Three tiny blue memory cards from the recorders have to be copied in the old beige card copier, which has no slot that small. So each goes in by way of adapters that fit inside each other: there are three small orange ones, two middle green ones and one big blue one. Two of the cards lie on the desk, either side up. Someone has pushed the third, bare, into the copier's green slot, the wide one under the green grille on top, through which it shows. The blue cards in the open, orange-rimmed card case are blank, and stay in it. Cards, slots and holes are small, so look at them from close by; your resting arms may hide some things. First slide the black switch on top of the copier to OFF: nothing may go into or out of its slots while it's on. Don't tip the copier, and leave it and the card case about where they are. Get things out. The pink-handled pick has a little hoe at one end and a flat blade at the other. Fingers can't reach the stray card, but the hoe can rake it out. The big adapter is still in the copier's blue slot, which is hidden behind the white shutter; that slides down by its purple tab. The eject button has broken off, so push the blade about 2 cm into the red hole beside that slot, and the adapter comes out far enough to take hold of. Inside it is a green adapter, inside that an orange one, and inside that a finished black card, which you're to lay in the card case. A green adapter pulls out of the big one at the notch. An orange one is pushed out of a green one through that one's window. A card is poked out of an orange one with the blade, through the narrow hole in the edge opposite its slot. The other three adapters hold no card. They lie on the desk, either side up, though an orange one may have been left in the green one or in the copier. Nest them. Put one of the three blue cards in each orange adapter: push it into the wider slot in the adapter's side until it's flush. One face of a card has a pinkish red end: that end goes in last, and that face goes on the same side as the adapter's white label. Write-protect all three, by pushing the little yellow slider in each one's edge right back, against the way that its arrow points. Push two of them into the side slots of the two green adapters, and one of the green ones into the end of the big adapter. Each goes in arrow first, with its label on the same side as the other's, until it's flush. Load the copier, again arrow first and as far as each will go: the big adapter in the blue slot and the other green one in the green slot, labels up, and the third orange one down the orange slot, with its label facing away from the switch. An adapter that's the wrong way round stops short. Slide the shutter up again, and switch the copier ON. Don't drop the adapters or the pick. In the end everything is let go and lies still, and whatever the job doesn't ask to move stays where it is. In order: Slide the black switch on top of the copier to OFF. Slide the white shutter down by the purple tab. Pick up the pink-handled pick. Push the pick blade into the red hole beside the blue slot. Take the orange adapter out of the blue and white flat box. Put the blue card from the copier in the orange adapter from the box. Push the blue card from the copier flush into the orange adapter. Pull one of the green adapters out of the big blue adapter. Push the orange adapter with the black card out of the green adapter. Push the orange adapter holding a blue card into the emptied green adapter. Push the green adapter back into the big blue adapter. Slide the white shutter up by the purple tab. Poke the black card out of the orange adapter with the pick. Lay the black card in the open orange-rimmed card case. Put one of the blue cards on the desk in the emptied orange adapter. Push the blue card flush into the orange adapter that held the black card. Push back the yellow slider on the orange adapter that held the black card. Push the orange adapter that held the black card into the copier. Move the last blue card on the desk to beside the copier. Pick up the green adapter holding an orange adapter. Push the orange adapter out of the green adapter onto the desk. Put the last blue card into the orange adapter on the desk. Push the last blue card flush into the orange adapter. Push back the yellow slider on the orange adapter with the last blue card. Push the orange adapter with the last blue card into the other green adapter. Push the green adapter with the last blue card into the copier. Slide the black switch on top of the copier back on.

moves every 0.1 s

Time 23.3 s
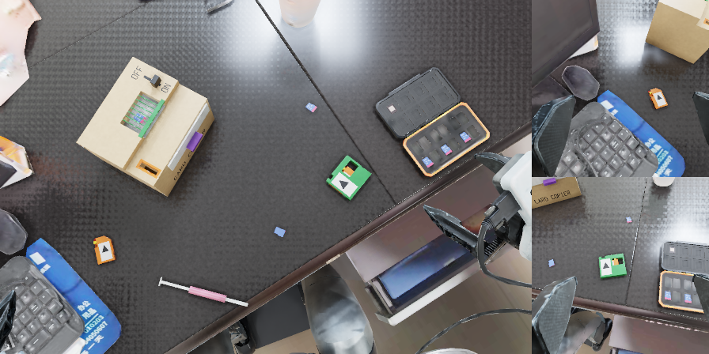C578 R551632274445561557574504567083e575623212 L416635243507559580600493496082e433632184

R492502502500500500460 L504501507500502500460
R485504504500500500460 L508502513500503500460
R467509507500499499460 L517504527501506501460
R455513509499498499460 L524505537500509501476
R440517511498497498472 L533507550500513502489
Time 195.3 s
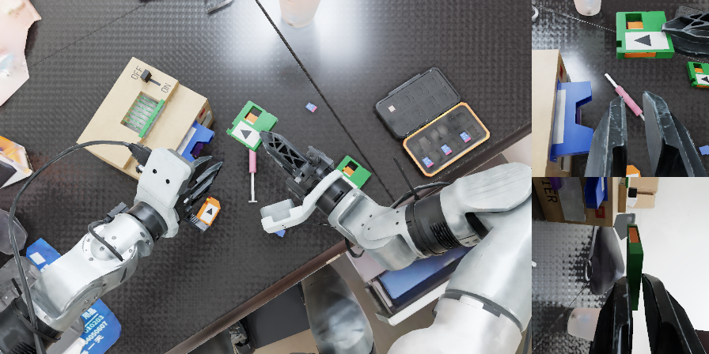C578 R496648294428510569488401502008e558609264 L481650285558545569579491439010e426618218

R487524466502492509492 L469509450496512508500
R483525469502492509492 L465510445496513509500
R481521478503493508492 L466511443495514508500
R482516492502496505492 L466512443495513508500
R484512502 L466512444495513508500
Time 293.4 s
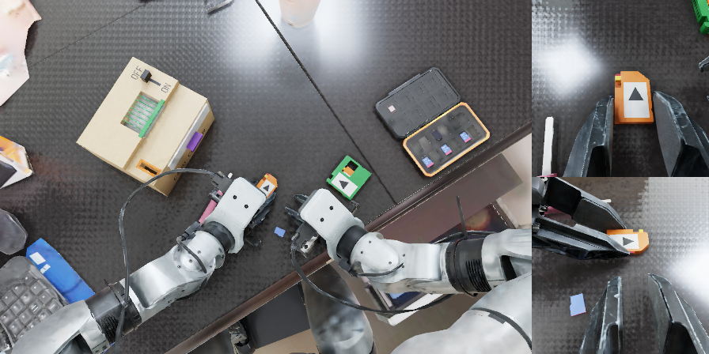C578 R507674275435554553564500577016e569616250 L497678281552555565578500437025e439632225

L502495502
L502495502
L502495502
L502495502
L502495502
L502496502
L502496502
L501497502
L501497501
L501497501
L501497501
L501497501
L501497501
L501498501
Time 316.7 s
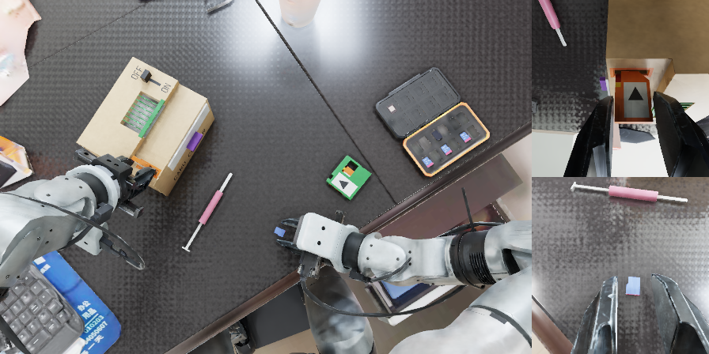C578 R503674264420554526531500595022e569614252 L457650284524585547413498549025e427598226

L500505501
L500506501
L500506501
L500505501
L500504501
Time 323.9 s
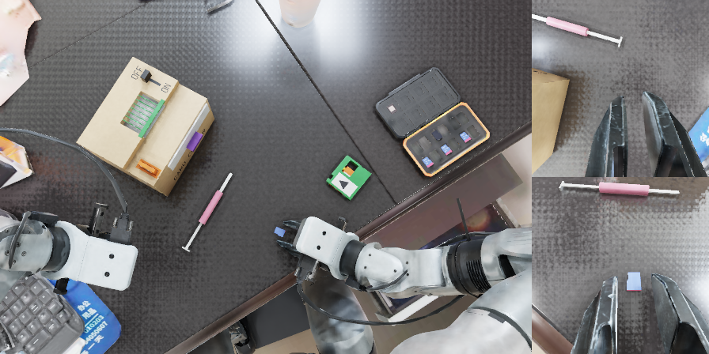C578 R503675264422553533539500592022e569616250 L452655254545589503483512402010e422595211

L505504480497461476500
L504504481498461476500
L504503482498462475500
L505502484499466478500
L505501486499470480500
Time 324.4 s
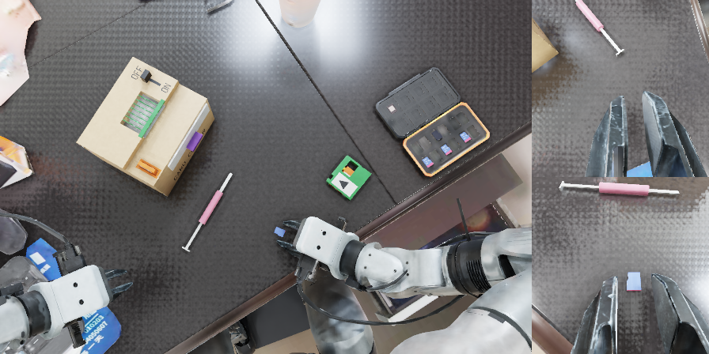C578 R503675264422553533539500592022e569616250 L452657246561572533542506409010e421595195

L505501490499478485500
L504501493499484488500
L503500496500492493500
L502500496499496496500
L502500497
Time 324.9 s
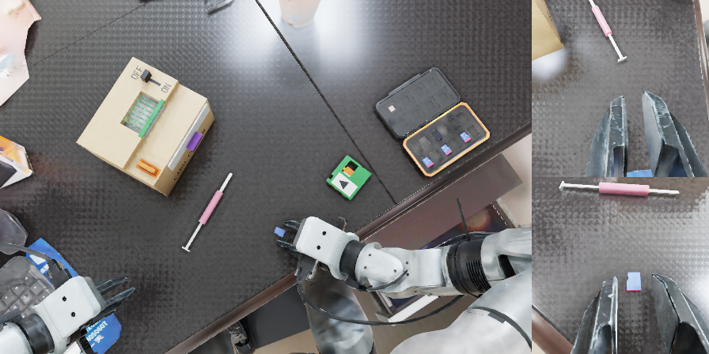C578 R503675264422553533539500592022e569616250 L452657245562565544557501418010e422594191

L502501496
L502502496
L502502496
L502502497
L502502497
L502502497
L502502497
L502502497
L502501497
L502501498
hold
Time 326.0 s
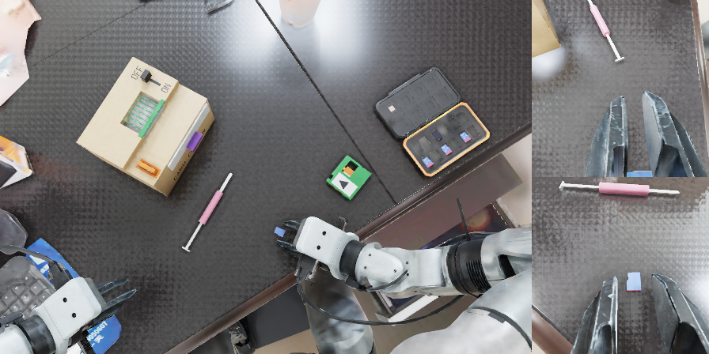C578 R503675264422553533539500592022e569616250 L453657244562565543557499418010e422594191

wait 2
R501503500
R502506500
R502507501
R502507501
R501505501
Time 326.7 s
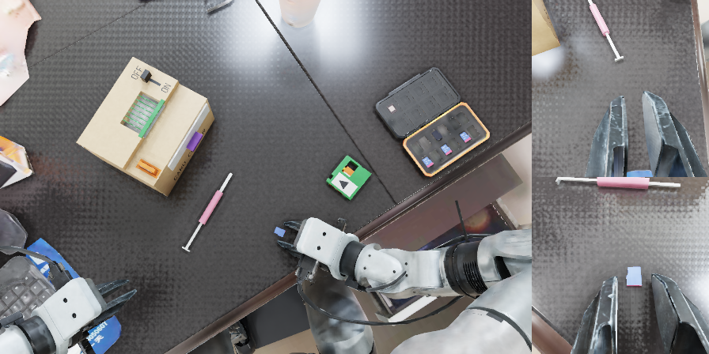C578 R503678263422553534540500592022e569618250 L453658244562565543558499418010e422594191

R501503501
hold
hold
hold
hold
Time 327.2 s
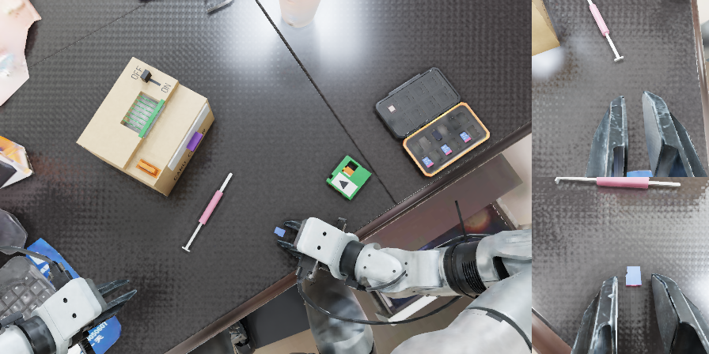C578 R503678264422553534540500592022e568618250 L453658244563565543558499418010e422594191

R501501500500500499477
R501501500500500499478
R501501499500500499490
R501501499499500499491
R501501499499500499491
R501498499
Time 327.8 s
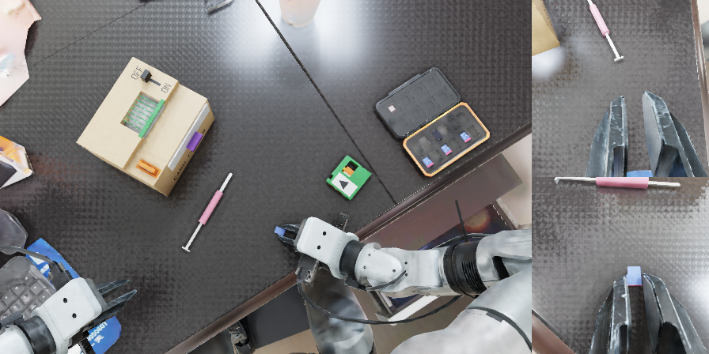C578 R504678264422553534540500592009e568618250 L453658244563565543558499418010e422594191

R501495499
R500495499
R499497499
hold
hold
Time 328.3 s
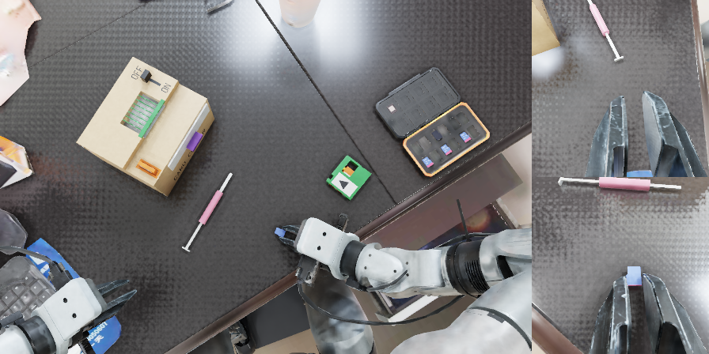C578 R504677263422554533539500592009e569616251 L453658244563565543558499418010e422594191

hold
R500492500
R500484500
R499480504501492494491
R497480507502483487491
R496490510503474479491
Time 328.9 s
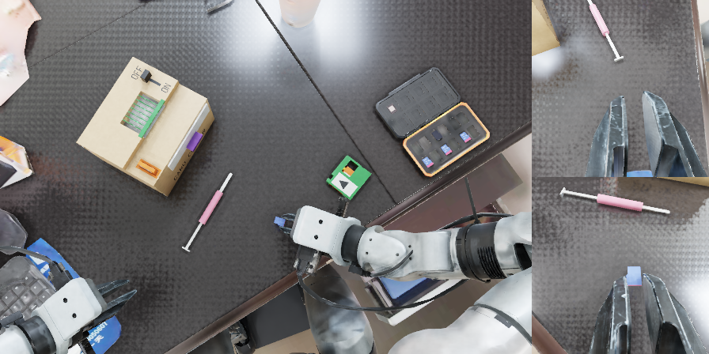C578 R503670267423557529531493595009e570609253 L453658244563565543558499418010e422594191

R497500509502469473491
R499506512503466470491
R502507516504466469491
R502507519506466470491
R503506523509466470491
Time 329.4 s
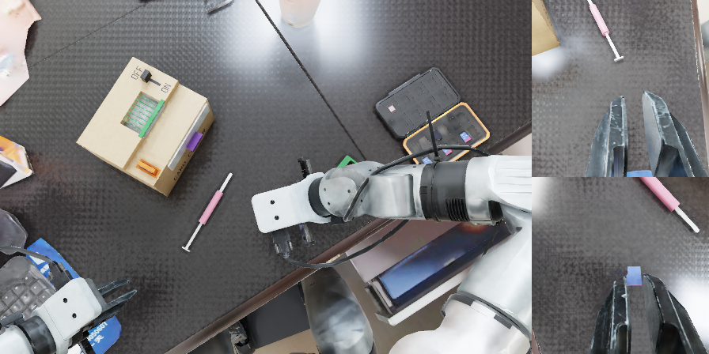C578 R500670272449586496469486594009e558601265 L453658244563565543558499418010e422594191

R503505525513466471491
R503503528517466473491
R502502530520465476491
R500501532523465479491
R498500532525465483491
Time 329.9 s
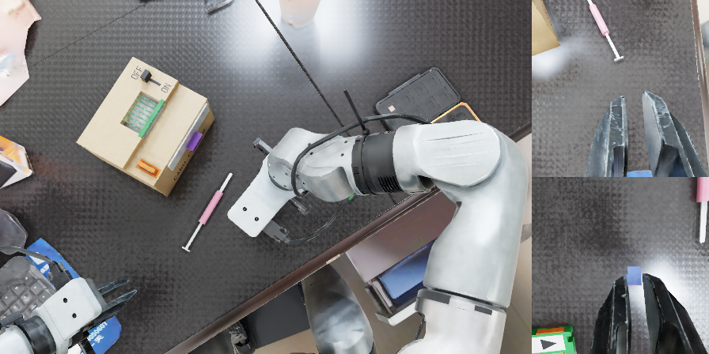C578 R500672280483598499424487563009e543598272 L453658244563565543558499418010e422594191

R496498531527464486491
R495497531529464489491
R494497531531463492491
R493497530531463495491
R491496529532462497491
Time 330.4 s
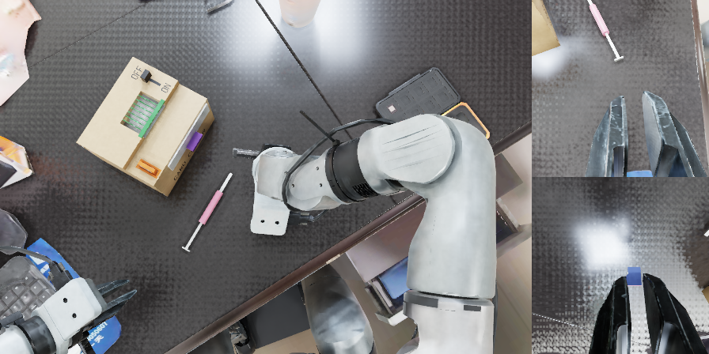C578 R499673291489593535401487502010e535596273 L453658244563565543558499418010e422594191

R490494529532463498491
R489493528531463499491
R489495524527468499491
R490497521524473499491
R493502516516484500491e506516499
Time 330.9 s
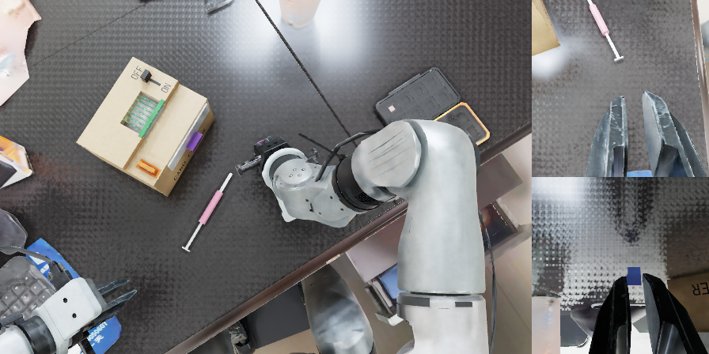C578 R496674298469577556411497454010e533599273 L453658244563565543558499418010e422594191

R495506513510491501491e508518498
R495501511506496501491
R493496509505497501491
R495496505503498500491
R495496505
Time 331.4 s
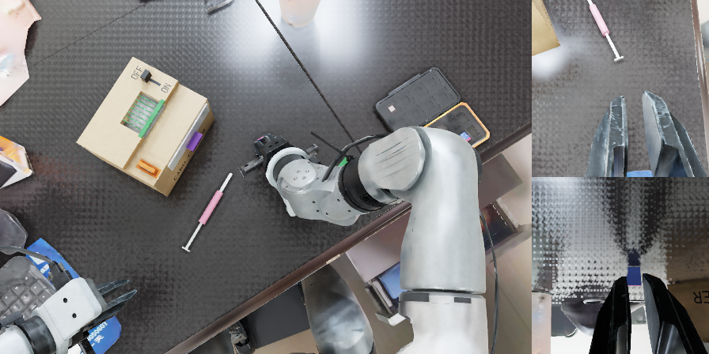C578 R496676300466574558414500450009e535603273 L453658244563565543558499418010e422594191

R496496504
R496496504
R496496504
R496496504
R496496504
R496496504
R496496504
R496496504
R496496504
R497496504
R497496504
R497496504
R497496504
R497496504
R497496504
R498497503
R498498502
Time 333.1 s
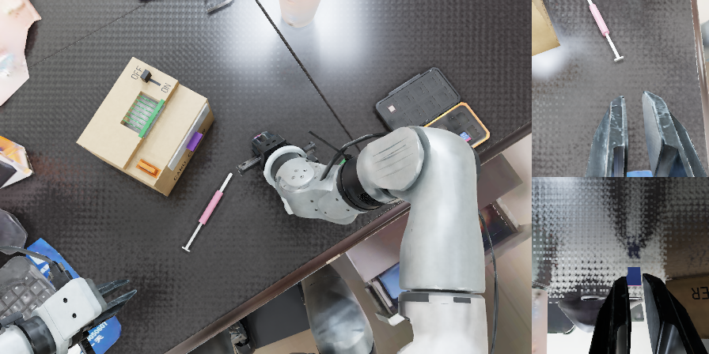C578 R495675301465573559414500449010e535603273 L453658244563565543558499418010e422594191

hold
R500500501500500500517
R500500501500500500517
R500500500500500500513
hold
